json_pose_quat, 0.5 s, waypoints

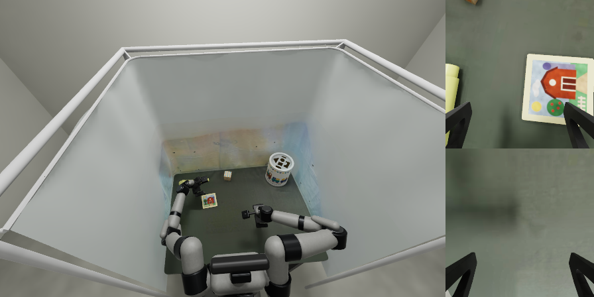R 305 -191 149, 2 -3 -100, 100 -2 2, 90. L 583 162 98, 17 -55 -82, -98 -20 -7, 89. Camera -108 52 1245, 69 -4 -72, -7 -100 -1
{"right": {"position": [0.305, -0.191, 0.149], "rotation": [0.018, 0.714, 0.700, -0.002], "gripper": 0.090}, "left": {"position": [0.583, 0.162, 0.098], "rotation": [0.166, 0.733, -0.609, 0.254], "gripper": 0.089}}

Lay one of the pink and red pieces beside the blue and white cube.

{"right": {"position": [0.306, -0.193, 0.149], "gripper": 0.089}, "left": {"position": [0.577, 0.170, 0.081], "rotation": [0.175, 0.740, -0.600, 0.248]}}
